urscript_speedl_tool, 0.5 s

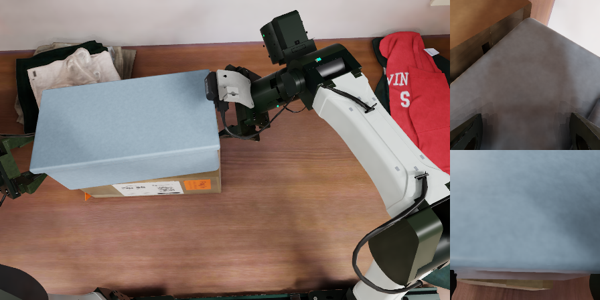R -22 534 293, -78 63 0, -12 -14 98, 85. L -362 554 225, 56 52 64, -12 -72 68, 65. Camera 798, -2 93 38, 100 2 0

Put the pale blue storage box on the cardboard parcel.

speedl(in_tool([-0.027, 0.006, 0.009, 0.00, -0.02, 0.01]), a=5) # right
rq_move(0) # right
speedl(in_tool([0.017, -0.015, 0.007, 0.00, 0.00, 0.02]), a=5) # left
rq_move(61) # left
